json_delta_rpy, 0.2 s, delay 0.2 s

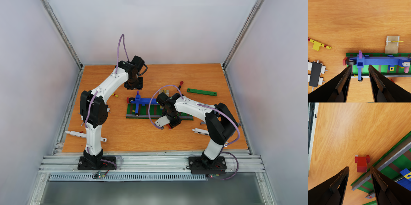R 217 -109 63, -2 -1 -100, 83 56 -2, 47. L 413 100 158, 27 -5 -96, -4 -100 4, 38. Camera -173 -9 944, 52 0 -85, 0 -100 0

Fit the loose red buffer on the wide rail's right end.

{"right": {"position": {"x": 0.2, "y": -0.2, "z": -6.1}, "rotation": {"roll": -0.2, "pitch": 0.0, "yaw": 0.2}, "grip": 0.50}}
